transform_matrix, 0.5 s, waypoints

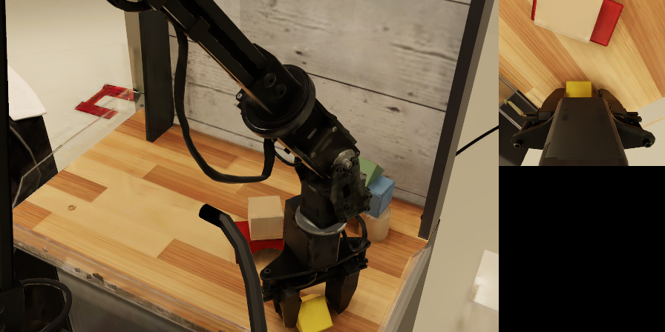R 223 -110 15, -4 -1 -100, 80 -60 -2, 37. Camera -124 -241 456, 69 38 -62, 49 -87 0
matrix: 0.597 0.801 -0.038 0.223 0.802 -0.598 -0.010 -0.110 -0.030 -0.024 -0.999 0.015; gripper: 0.037

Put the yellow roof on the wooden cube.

matrix: 0.609 0.793 -0.035 0.225 0.793 -0.609 -0.010 -0.109 -0.029 -0.022 -0.999 0.027; gripper: 0.000
